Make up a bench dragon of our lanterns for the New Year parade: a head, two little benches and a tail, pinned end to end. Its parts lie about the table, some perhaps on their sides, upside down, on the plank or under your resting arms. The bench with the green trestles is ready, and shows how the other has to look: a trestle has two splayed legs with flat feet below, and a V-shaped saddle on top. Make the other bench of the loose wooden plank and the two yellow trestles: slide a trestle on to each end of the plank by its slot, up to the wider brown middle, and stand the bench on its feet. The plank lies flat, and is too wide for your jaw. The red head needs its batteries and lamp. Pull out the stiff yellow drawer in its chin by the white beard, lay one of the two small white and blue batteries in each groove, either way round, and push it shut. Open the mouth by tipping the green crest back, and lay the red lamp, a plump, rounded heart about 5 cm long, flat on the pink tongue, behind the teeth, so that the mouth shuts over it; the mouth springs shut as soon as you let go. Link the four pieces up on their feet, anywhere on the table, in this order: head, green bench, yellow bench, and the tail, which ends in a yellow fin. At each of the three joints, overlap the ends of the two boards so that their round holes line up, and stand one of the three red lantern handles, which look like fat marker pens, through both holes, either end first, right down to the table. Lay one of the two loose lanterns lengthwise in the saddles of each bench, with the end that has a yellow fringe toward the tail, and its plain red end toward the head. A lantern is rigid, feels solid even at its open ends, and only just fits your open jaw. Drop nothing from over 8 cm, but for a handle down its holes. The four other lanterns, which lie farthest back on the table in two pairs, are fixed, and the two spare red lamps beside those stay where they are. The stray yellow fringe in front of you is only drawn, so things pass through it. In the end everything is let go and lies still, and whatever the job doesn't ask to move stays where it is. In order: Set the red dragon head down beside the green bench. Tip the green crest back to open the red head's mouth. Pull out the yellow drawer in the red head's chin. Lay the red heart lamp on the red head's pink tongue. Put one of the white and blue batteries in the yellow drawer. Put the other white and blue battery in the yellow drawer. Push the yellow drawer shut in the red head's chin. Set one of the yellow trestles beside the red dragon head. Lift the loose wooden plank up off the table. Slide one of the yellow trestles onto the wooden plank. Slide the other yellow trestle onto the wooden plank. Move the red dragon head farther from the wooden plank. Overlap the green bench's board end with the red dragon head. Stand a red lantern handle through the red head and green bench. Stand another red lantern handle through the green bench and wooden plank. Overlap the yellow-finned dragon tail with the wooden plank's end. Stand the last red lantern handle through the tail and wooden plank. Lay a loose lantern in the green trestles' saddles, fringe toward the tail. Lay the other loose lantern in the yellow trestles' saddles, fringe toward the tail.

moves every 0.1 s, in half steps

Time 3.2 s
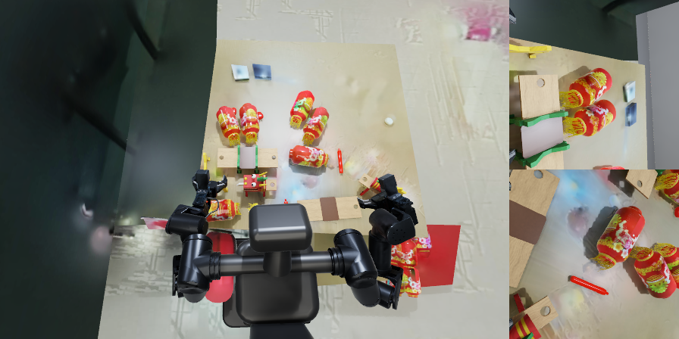C571 R621758311479583551591498541107e607744218 L453758336506556582600501492107e442754223

L507498507502504500500e497500505
L532496523505512495500e489502518
L564492545509526492500e477502536
L593490560511538492500e466502556
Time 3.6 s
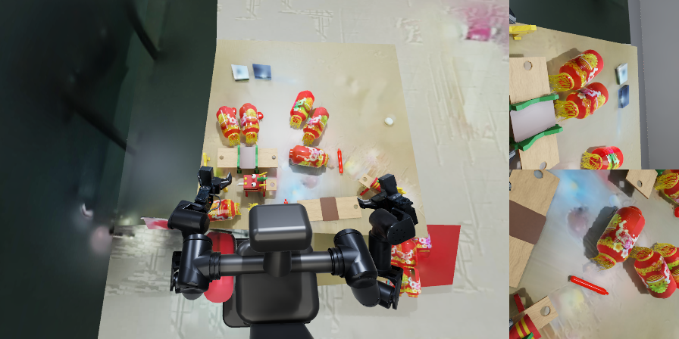C571 R621758311479583551591498541107e607744218 L460757340516553583598498483107e440755225

L616490567513548492500e459500571
L631498560514558496500e452494579
L635510545510564500500e445484586
L630530528507566507500e442476590
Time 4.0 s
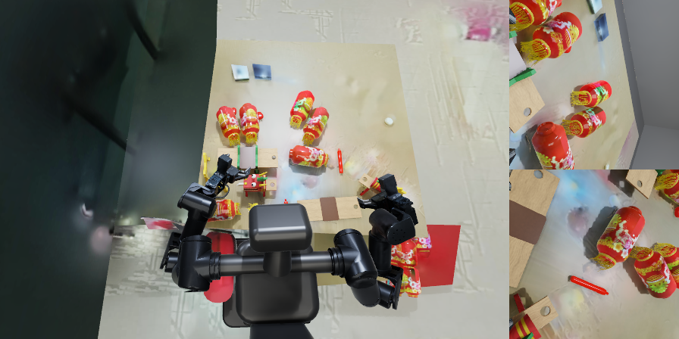C571 R621758311479583551591498541107e607744218 L490757352555544571580498440107e429752242

L607550511506568515500e441466586
L579574489501570522500e440458580
L539594476496566527500e441450574
L497608468493560532500e444446566
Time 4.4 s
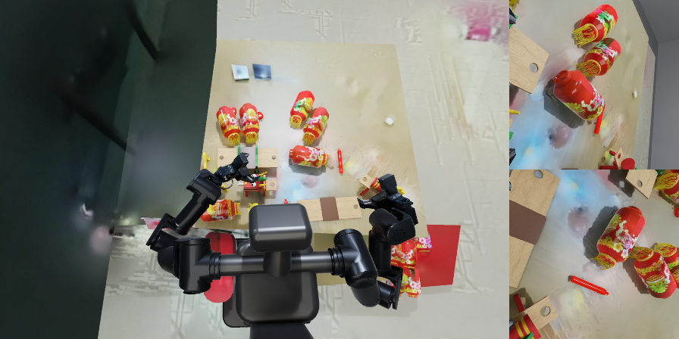C571 R621758311479583551591498541107e607744218 L504770349575551541545506411107e418745257

L458614464492554536500e448444555
L427608463488546536500e452444544
L409592466485538535500e459448535
L408572472489530530500e468456525
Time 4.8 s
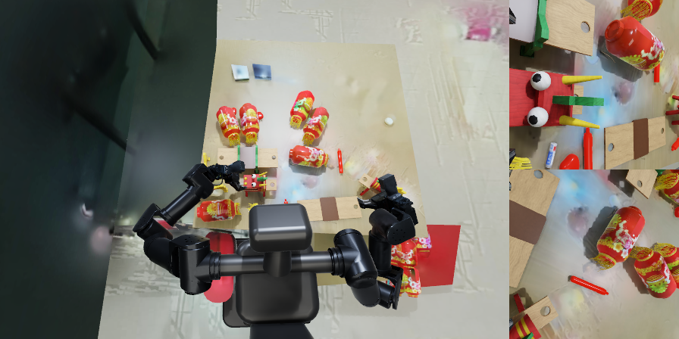C571 R621758311479583551591498541107e607744218 L490794340568573507507503400107e408734266

L422552480491520522500e476468516
L449530488494510513500e487480508
L477510498497504507500e495492505
L494500501
